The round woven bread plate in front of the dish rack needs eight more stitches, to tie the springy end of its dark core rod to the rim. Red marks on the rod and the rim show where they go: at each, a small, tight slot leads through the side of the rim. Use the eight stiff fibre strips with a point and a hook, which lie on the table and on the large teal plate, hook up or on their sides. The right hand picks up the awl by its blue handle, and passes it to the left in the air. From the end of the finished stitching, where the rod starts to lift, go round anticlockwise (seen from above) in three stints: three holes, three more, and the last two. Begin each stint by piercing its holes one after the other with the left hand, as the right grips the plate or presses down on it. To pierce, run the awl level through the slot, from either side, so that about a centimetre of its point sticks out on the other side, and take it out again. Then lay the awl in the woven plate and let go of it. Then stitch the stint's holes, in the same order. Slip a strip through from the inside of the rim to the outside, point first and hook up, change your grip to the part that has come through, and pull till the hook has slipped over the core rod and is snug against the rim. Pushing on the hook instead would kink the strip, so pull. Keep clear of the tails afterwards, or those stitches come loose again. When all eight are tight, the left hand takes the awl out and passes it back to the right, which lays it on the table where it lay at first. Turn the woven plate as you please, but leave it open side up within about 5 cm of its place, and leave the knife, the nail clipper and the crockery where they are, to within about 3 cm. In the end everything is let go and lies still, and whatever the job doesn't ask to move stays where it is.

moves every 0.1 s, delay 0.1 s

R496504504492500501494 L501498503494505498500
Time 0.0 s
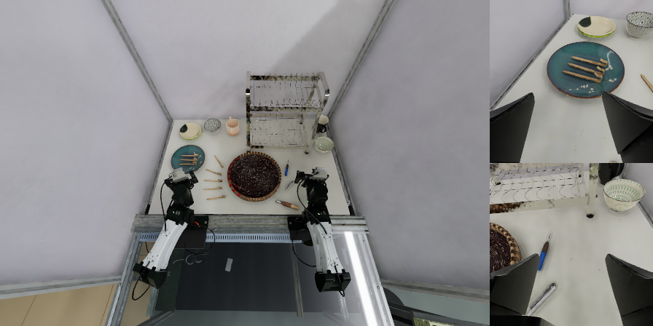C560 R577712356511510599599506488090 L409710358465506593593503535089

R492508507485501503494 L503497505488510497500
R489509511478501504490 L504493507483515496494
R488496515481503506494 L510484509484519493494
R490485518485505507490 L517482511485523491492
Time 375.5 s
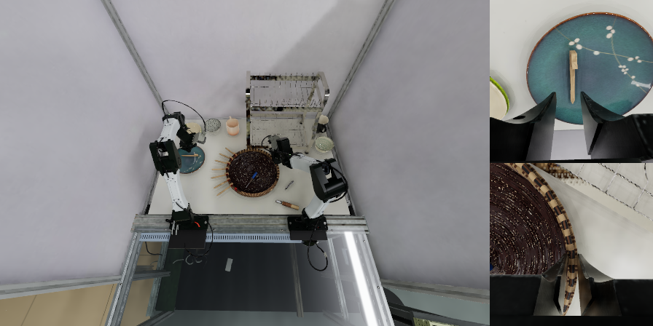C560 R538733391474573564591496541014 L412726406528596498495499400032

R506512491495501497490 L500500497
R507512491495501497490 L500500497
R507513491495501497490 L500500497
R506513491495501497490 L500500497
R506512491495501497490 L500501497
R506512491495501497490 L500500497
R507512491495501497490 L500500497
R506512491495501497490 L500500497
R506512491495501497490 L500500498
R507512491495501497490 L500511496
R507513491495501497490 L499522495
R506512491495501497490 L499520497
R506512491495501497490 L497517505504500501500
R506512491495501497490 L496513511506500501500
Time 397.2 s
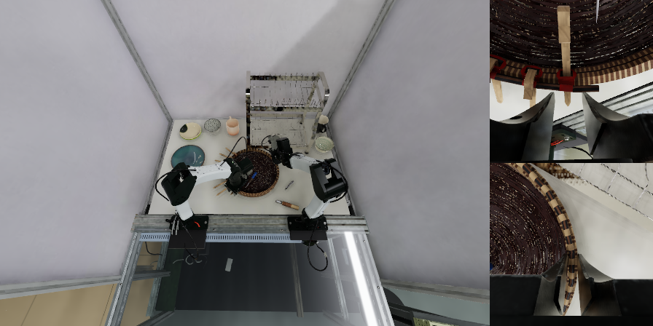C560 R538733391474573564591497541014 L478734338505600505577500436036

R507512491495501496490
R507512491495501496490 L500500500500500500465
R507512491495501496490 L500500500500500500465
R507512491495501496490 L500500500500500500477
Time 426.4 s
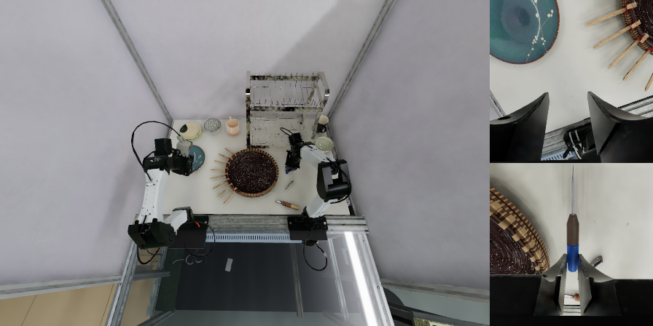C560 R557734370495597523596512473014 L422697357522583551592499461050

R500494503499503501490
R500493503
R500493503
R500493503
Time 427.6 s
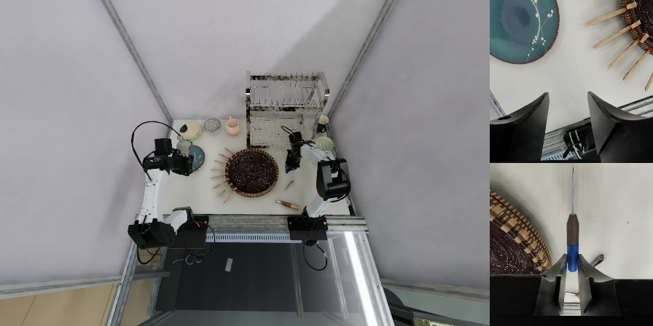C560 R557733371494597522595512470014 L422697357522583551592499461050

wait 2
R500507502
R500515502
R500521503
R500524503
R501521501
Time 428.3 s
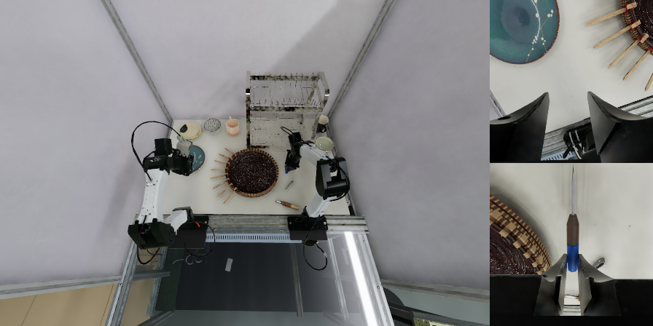C560 R557736372494597522595512470014 L422697357522583551592499461050

R501517500
R501515501
R501515500
R501516499
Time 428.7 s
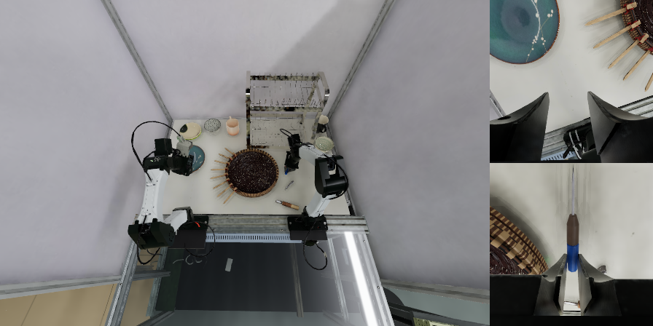C560 R557739372494597522595512470014 L422697357522583551592499461050

R501516498
R501515498
R501515498
R501515498
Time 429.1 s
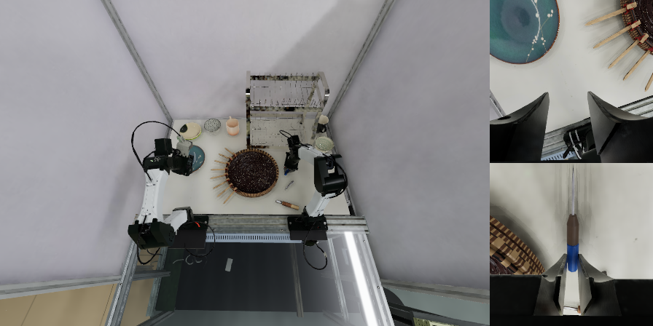C560 R557742372494597522595512470014 L422697357522583551592499461050

R501512498
R501510497
R501508497
R501507497
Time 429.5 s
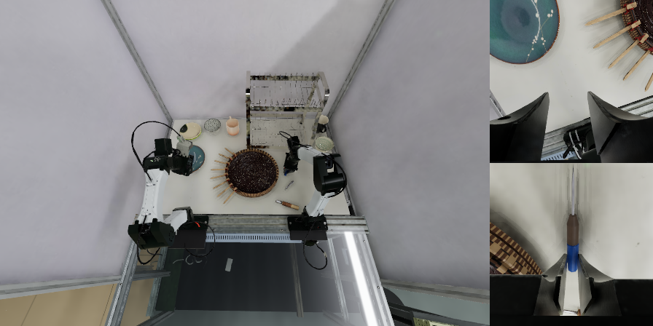C560 R557743373494597523595512470014 L422697357522583551592499461050

R502507496
R502507496
R501506496
R501504497
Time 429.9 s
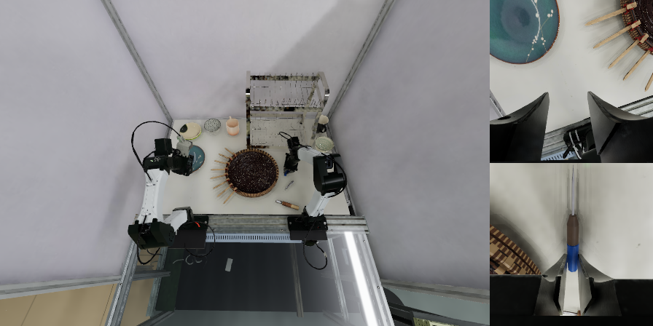C560 R557744372494597523595513470014 L422697357522583551592499461050

R501504497
R501504497
R501504497
R501503498
R501501499
R500501499500500499519
R501501499500500499519
R501501499500500499517
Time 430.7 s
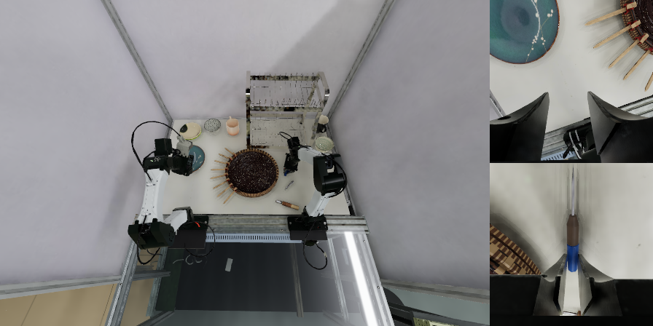C560 R556744373492597523594515470029 L422697357522583551592499461050

R503502498
R504502498
R504502498
R504502498
R504495498
R504488498
R506479497
R507470496
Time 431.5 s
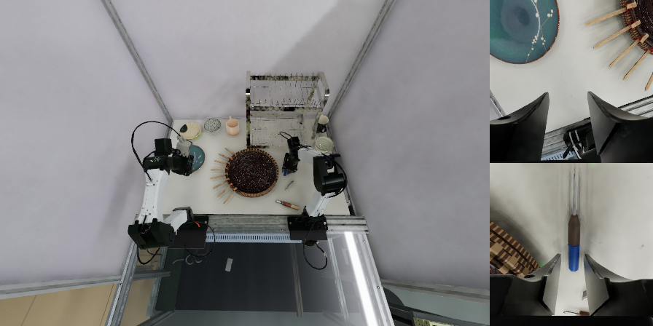C560 R556744372493597523594514470031 L422697357522583551592499461050

R508454494
R508440495
R511433491503499500500
R512433487
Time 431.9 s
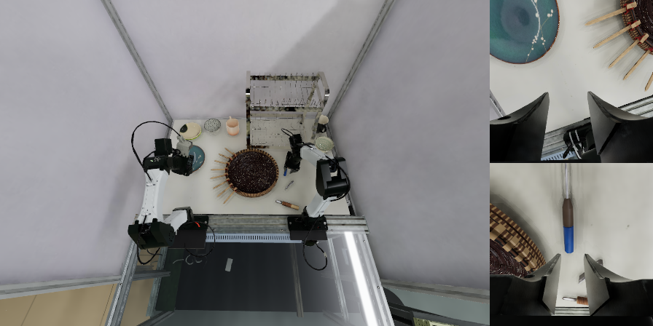C560 R559732370495597523594513469031 L422697357522583551592499461050

R513436482
R513439479
R509456481497498500500
R505471485498498501500
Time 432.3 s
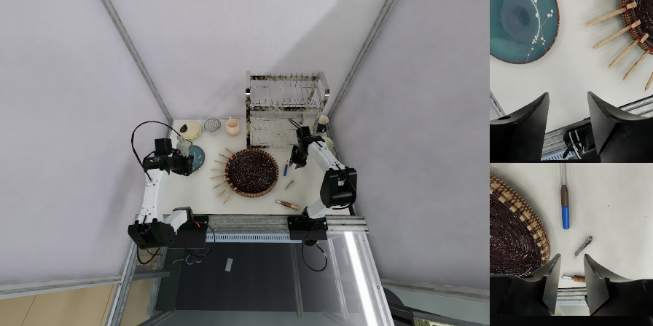C560 R562717368496597525594512468031 L422697357522583551592499461050

R501485488498498501500
R499490492
R498489496
R498489498
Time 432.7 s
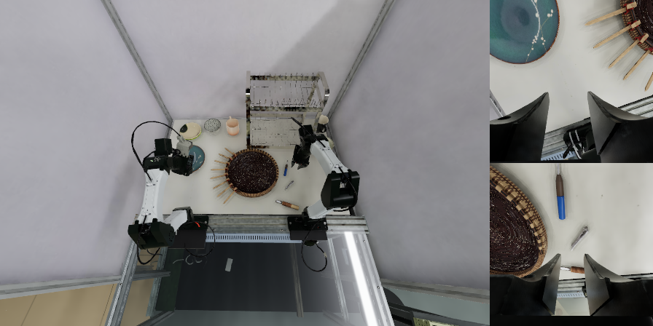C560 R563714365496598522594511468031 L422697357522583551592499461050

R498489499
R498490501502498502500
R498493502
R498498502
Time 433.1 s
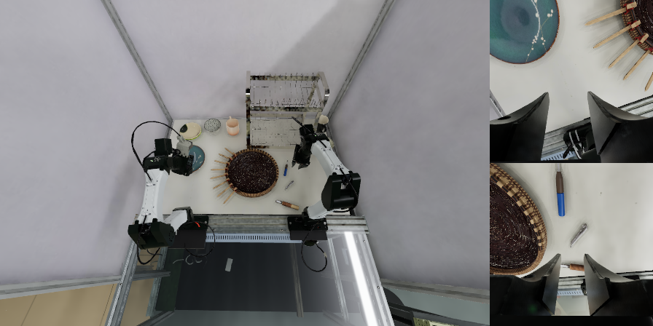C560 R563712365495597523595512470031 L422697357522583551592499461050

R499501501
R499502500
hold
hold
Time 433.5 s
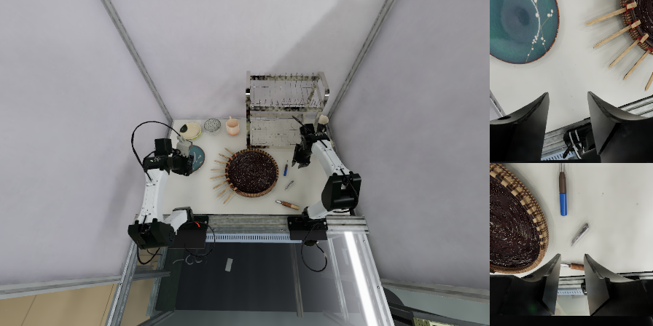C560 R563711365494597523595513470031 L422697357522583551592499461050

hold
hold
hold
hold
